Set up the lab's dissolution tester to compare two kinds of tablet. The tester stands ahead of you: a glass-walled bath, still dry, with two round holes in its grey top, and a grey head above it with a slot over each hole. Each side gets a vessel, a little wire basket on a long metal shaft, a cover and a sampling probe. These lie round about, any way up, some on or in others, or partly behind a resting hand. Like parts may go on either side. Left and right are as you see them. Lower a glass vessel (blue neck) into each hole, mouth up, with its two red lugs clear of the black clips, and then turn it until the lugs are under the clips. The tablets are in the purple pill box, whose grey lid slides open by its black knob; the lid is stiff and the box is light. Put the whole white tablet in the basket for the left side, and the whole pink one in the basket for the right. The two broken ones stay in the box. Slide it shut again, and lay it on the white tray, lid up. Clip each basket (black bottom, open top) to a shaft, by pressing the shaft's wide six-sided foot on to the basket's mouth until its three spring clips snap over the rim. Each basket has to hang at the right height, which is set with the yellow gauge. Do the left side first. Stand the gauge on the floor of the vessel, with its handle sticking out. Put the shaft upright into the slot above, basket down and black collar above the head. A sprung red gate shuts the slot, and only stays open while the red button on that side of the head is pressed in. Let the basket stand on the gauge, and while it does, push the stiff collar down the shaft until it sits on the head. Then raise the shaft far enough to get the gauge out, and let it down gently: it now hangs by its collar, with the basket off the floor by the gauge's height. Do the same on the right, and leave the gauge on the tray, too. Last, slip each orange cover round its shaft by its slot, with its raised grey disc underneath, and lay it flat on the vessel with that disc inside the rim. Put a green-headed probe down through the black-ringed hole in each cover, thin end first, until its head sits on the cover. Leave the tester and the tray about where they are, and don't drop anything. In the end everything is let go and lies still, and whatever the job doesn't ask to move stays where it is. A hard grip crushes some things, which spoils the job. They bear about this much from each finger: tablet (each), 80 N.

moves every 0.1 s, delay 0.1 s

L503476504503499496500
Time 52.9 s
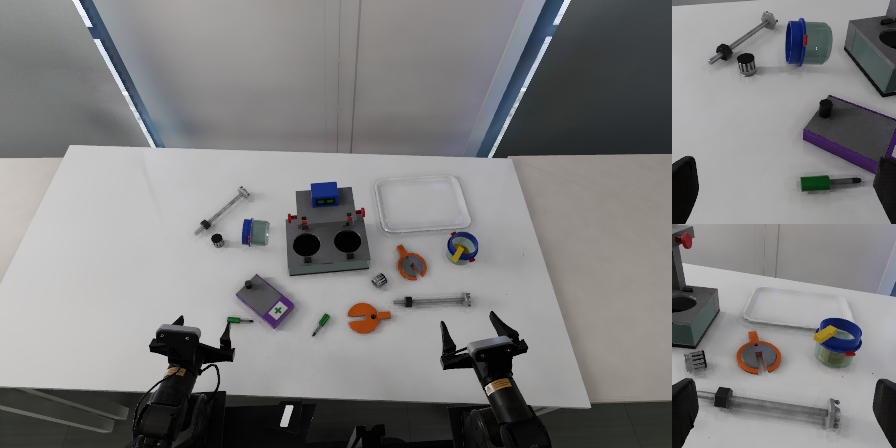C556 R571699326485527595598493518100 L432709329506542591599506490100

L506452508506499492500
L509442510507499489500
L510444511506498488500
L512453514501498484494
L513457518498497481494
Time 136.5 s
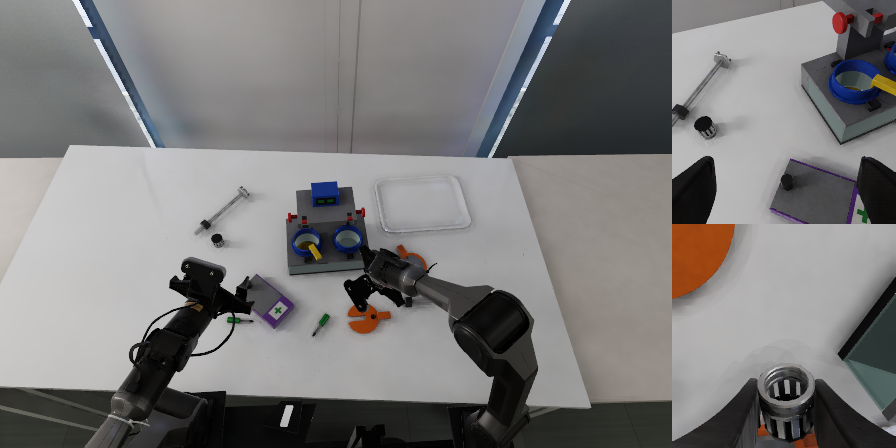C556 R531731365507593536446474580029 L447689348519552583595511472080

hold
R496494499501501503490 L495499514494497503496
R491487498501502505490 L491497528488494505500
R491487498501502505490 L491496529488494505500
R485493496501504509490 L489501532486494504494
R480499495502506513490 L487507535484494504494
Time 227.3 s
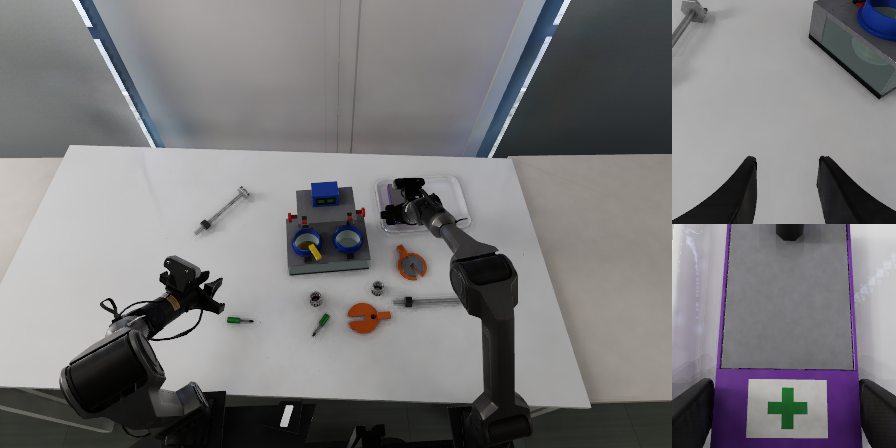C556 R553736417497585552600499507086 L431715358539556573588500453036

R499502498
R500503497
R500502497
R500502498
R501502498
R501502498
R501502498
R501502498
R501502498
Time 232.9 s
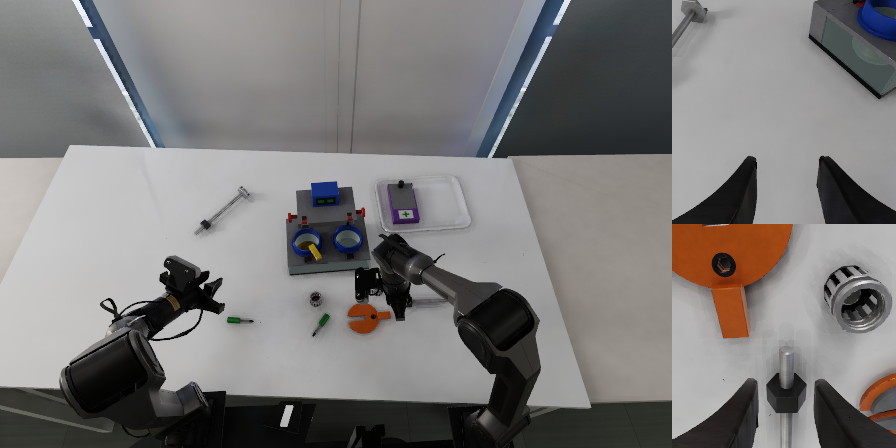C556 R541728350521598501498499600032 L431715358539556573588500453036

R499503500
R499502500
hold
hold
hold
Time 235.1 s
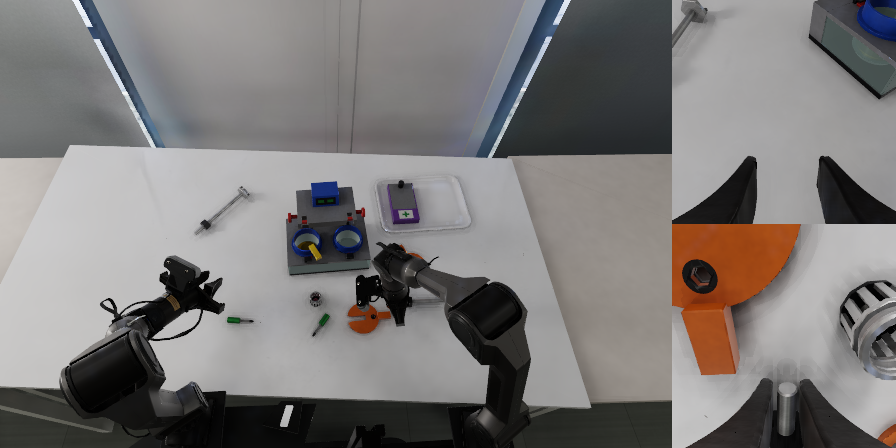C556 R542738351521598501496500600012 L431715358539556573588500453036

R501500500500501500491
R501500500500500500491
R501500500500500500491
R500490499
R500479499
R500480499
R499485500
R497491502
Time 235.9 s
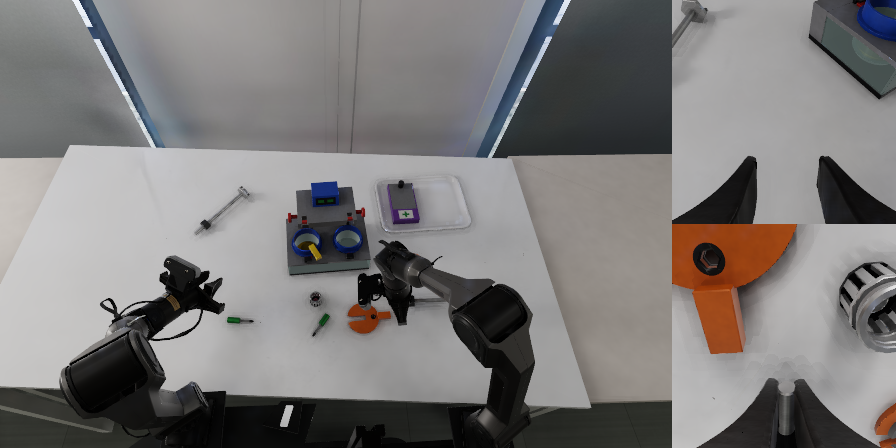C556 R544735350522598500498500600010 L431715358539556573588500453036

R497493502
R497493502
R497493502
R497494501
R498496501
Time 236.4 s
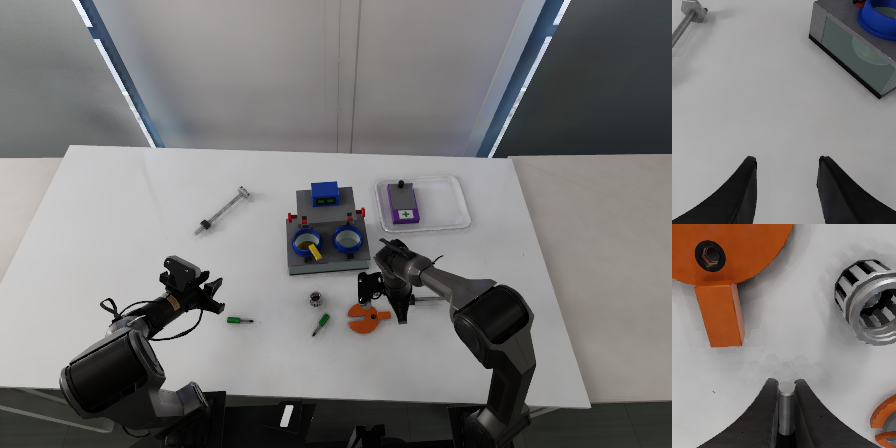C556 R543734351522598501497500600010 L431715358539556573588500453036

R499499500
hold
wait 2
R499493500502500501491 L514498505501505499500
R499486500504501501491 L529496510502509499500
R499481500506501502491 L539495514503513498500
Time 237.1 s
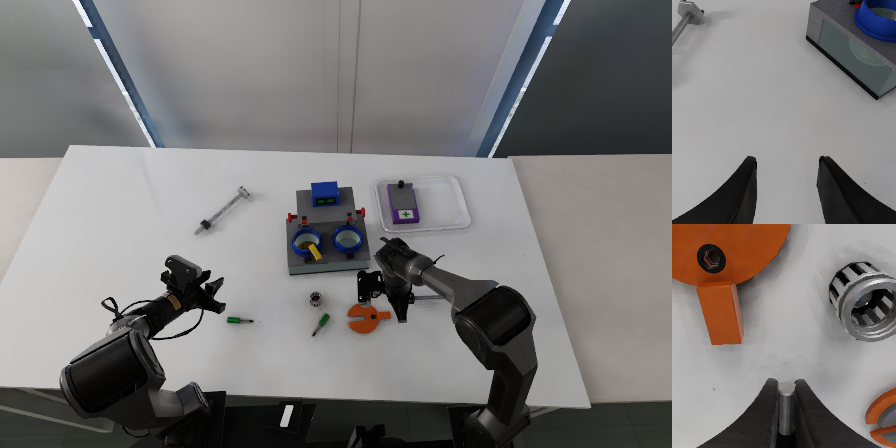C556 R543732351521598502497499600010 L434714359541556572587500450036

R500487498504501501491 L528498511502509498500
R500489499507501502491 L528499509502508498500
R500489499510501503491 L534498508502510498500
R498488502514502505491 L541497509503512498500
R496486504516502507491 L543497507502512498500
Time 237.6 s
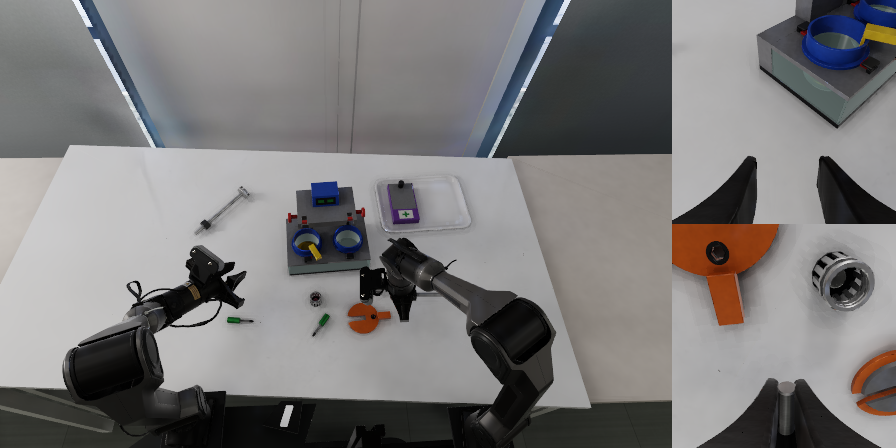C556 R543725351517598510500489599010 L448712363553552567578501437036

R496486505517502508491 L544498505502511497500
R496486504516501508491 L544499503502511497500
R496487504515501509491 L544500501501511498500
R495486504515501510491 L544499499501511498500
R495486503515502510491 L543500497501511498500
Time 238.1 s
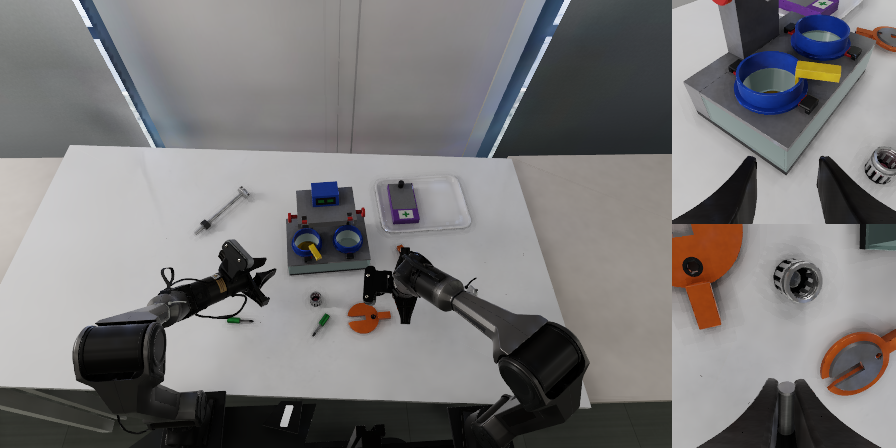C556 R542718352507595530506469595010 L466710363566548559566502425036

R495486503514502511491 L543501494501510498500
R495486503514501512491 L543501492501510497500
R494487503513501512491 L543501491500510497500
R494486503513501513491 L542501489500510498500
R494486503512502513491 L542501486500510498500
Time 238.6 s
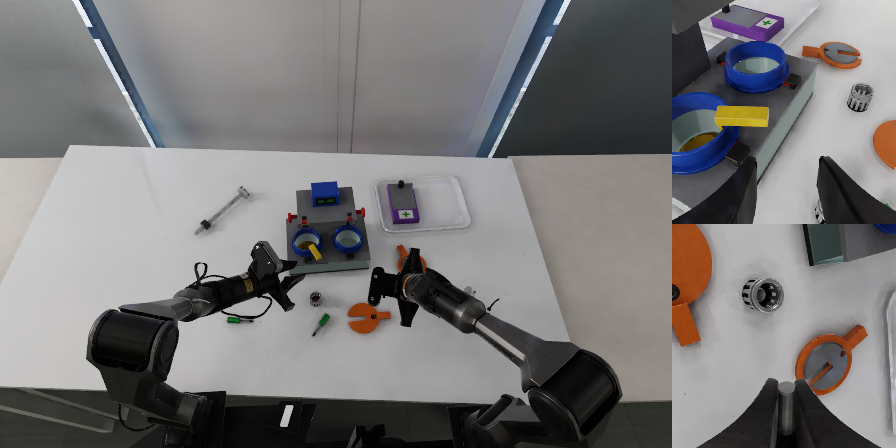C556 R541712352496588547516454587010 L484710360575544548554501416036

R495486503512501513491 L541502485500510498500
R495486503511502514491 L540503483500509498500
R495486503511501515491 L540503481500509498500
R494486503511501515491 L539502480500509498500
R493483503511501518491 L525503488500506499500
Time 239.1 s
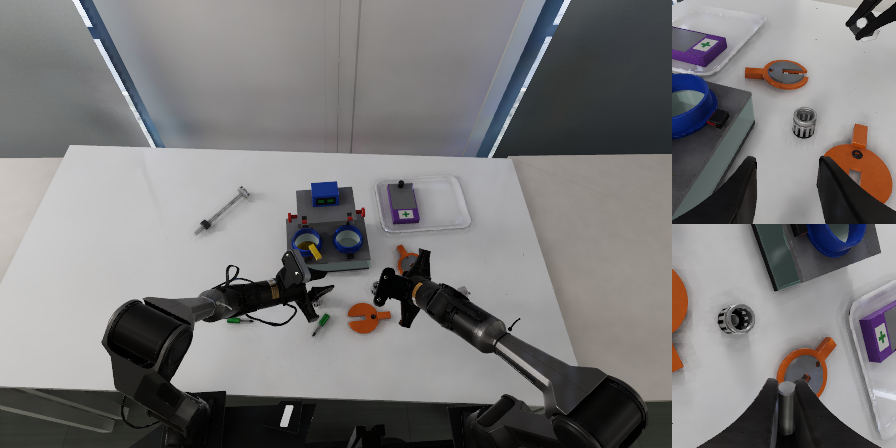C556 R540707352483578560528445579010 L501709352583541537541501409036

R493481502511502520491 L512503495
R492479502511502523491 L503503499
R491478502510501525491 L501503500
R490477502509500526491 L501503501
R490477502508500526491 L501503501
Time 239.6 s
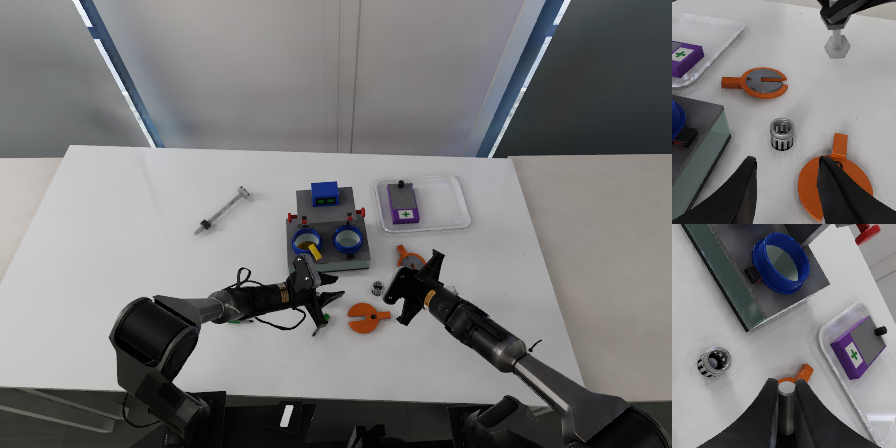C556 R540700353467562572547445569010 L506709350585541534537501407036

R490476502505500527491 L501502501
R490476502504498527491
R488476502502496527491
R487477502500495527491
R487476503498494527491
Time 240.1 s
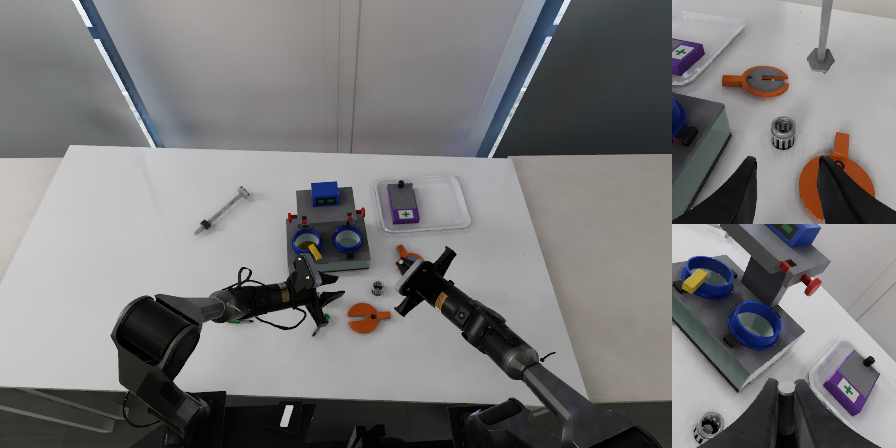C556 R538690356452541577566460563010 L506710350585541534537500407036

R487478504496493526491
R487478507495492526491
R487476509495491524491
R489481506496492518491
R489485505496491516491
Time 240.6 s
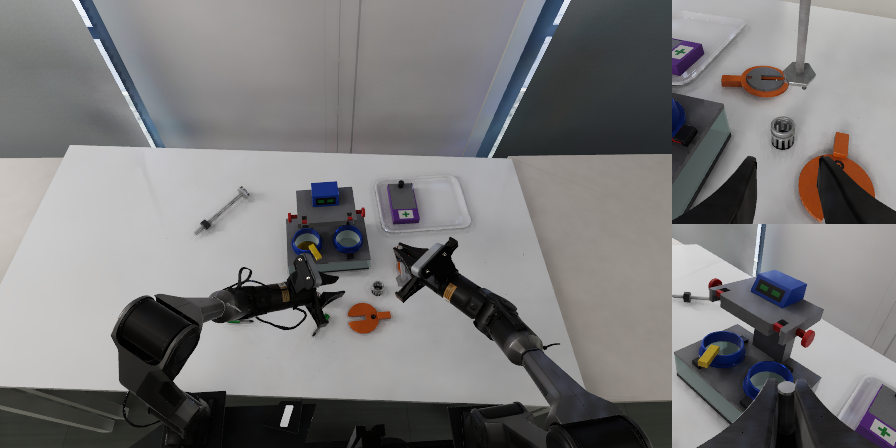C556 R536682360437526573572485568010 L506710350585541534537500407036

R488489505495491515491
R490492504496493512491
R490497501498494508491
R491502498499496505491
R491505498500497503491
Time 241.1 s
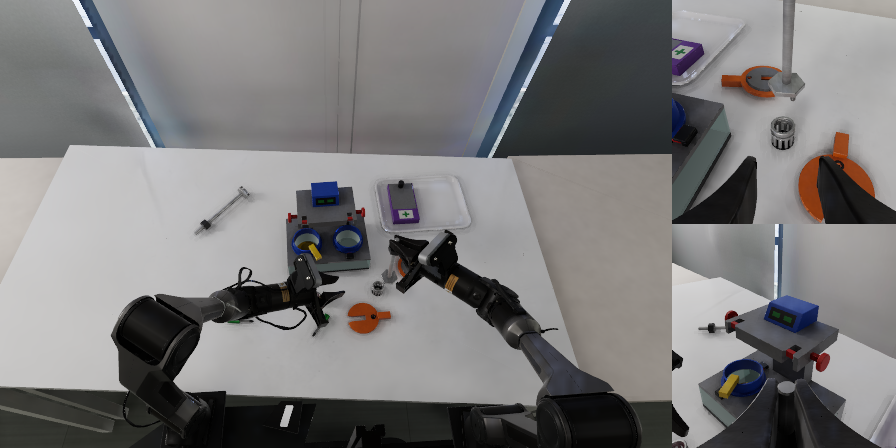C556 R533680362429520567569498573010 L506710350585541534537500407036

R491506497500497503491
R491508496499497503491
R491508496499497503491
R492506496499497503491
R493503496500498503491
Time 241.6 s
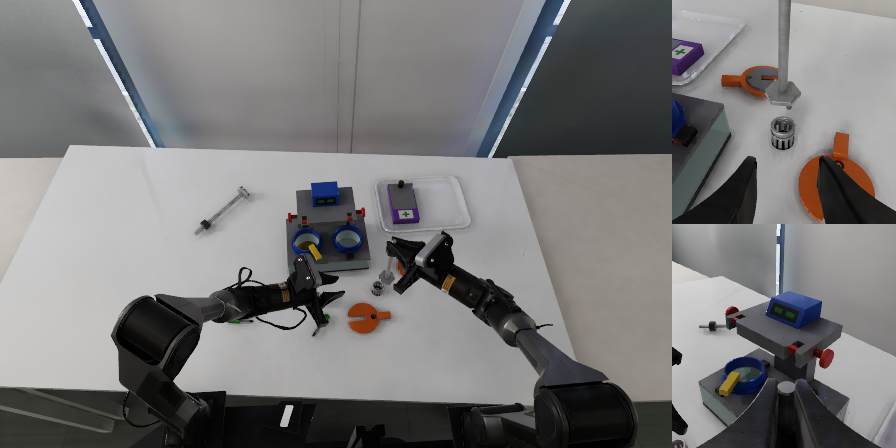C556 R532682362429519567568498573010 L506710350585541534537500407036

R494501496500498503491
R494500496499498503491
R495500496499497503491
R495501496499497503491
R496501497499498503491
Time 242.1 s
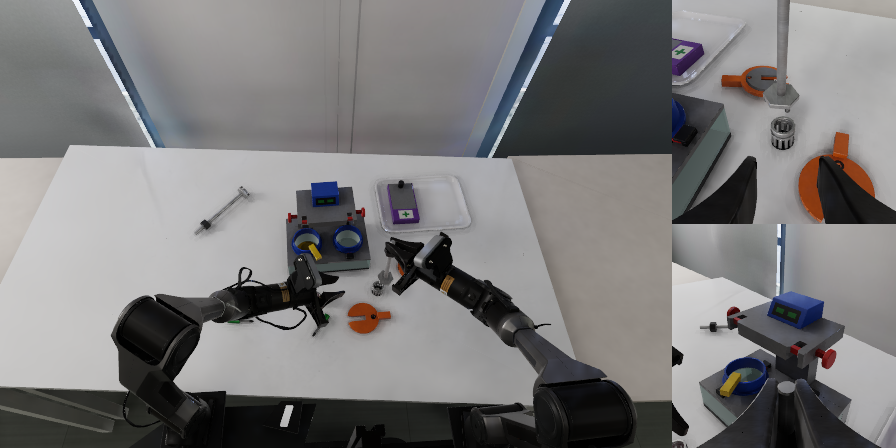C556 R531682362428518567568498573010 L506710350585541534537500407036

R497501497
hold
hold
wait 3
R499502500
R498505499
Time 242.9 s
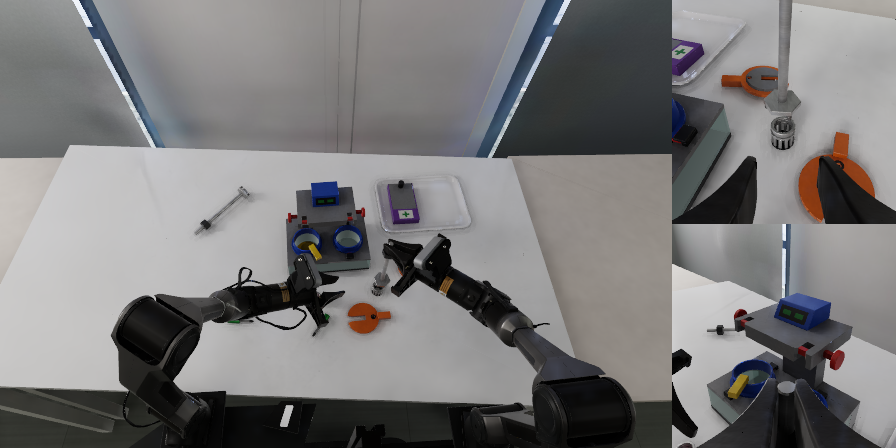C556 R530683361427517566567500574010 L506710350585541534537500407036

R497506498
R497507498
R497506498
R496506498
R497504499
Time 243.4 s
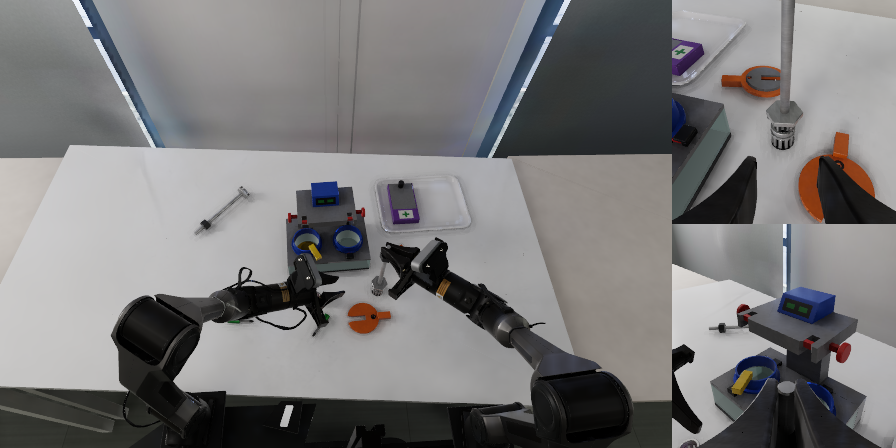C556 R529685360427518566567502574010 L506710350585541534537500407036

R499502499
hold
hold
hold
hold
R502496502
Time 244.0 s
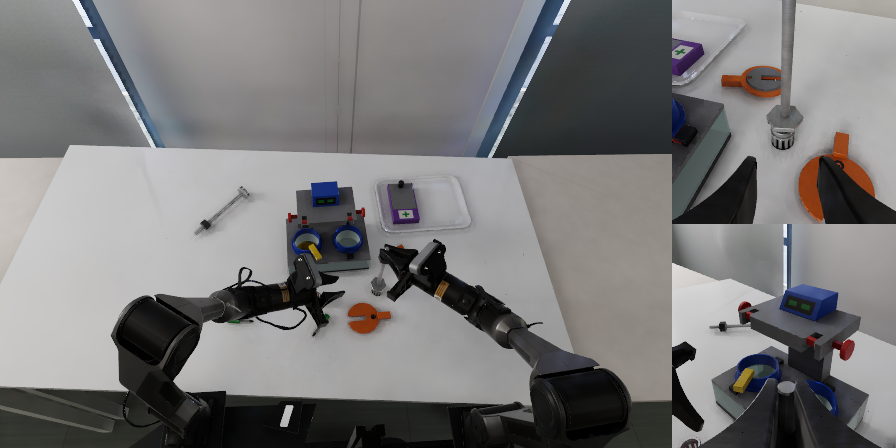C556 R529686360427518566567501574010 L506710350585541534537500407036

R505492503
R506489503
R507485504
R505487503
R504491503
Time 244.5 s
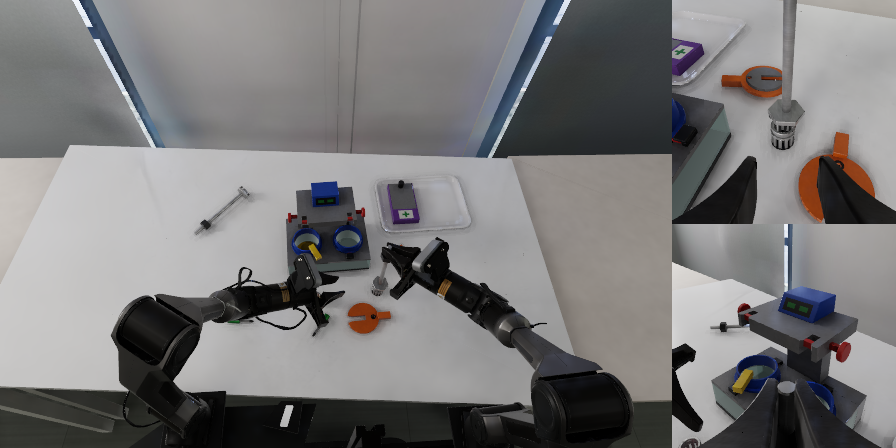C556 R530684360426518565566502575010 L506710350585541534537500407036

R501497502
R499499501
R499499501
R499502501
R498505501
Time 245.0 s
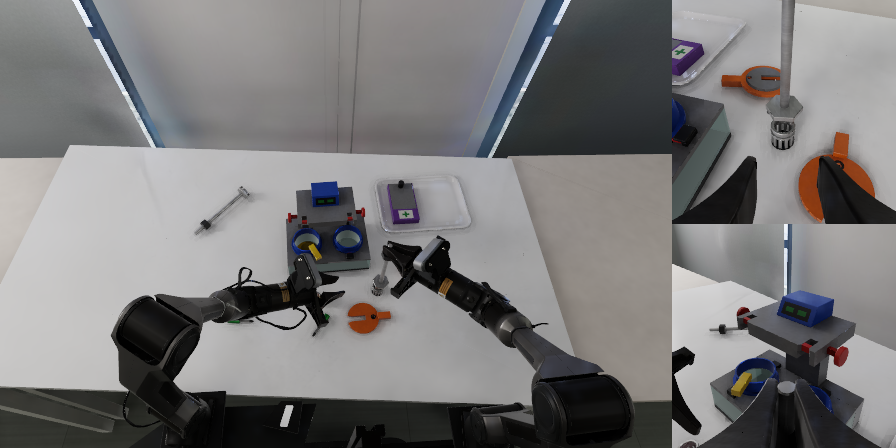C556 R530684361426517565566501575010 L506710350585541534537500407036

R497508500
R497509500
R498506500
R499502500
hold
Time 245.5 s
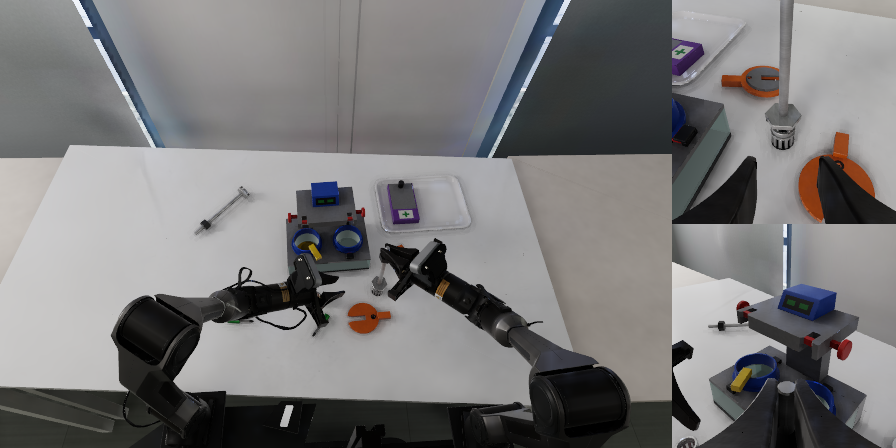C556 R529686361427518566567501574010 L506710350585541534537500407036

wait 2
R500501500
R500503500
R500504500
R500505500
R500505500
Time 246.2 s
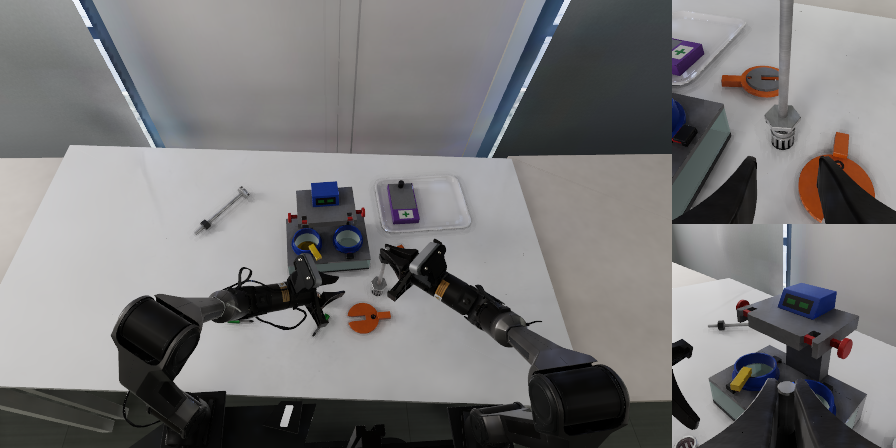C556 R529687361427517566567500574010 L506710350585541534537500407036

R500505500
R500505500
R500506500
R500508500
R500509499499500498491
